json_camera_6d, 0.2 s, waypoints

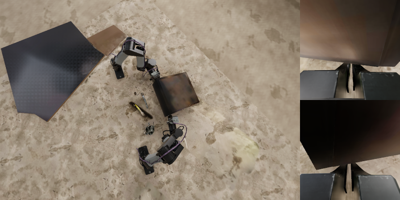R 156 113 1042, -13 -92 36, 99 -12 5, 5. L 78 -124 1097, 51 86 -1, -85 51 -12, 4. Camera 1070, 0 -21 -98
{"right": {"position": [0.156, 0.113, 1.042], "rotation": [0.005, -0.366, -0.931, 0.992, -0.117, 0.052], "gripper": 0.005}, "left": {"position": [0.078, -0.124, 1.097], "rotation": [0.097, -0.068, -0.993, -0.854, 0.506, -0.118], "gripper": 0.004}}

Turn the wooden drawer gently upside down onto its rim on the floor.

{"right": {"position": [0.147, 0.112, 1.054], "rotation": [-0.002, -0.371, -0.929, 0.989, -0.136, 0.052], "gripper": 0.004}, "left": {"position": [0.067, -0.116, 1.103], "rotation": [0.096, -0.078, -0.992, -0.867, 0.482, -0.122], "gripper": 0.004}}
